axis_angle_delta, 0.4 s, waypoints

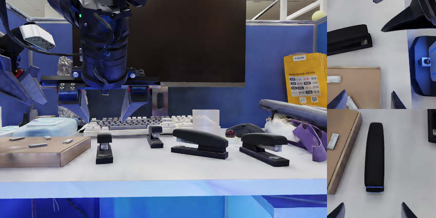R 338 97 88, 66 19 -72, 29 -96 2, 57. L 348 226 118, 1 -70 -71, -100 -4 2, 45. Camera -32 -5 117, 100 1 -4, 1 -100 0

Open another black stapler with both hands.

right position: 1.7 0.7 -1.7; rotation: 0.29 -0.80 -0.53 0.7; gripper: 5.4
left position: 0.0 0.0 0.0; rotation: 0.12 -0.04 -0.99 0.1; gripper: 4.5
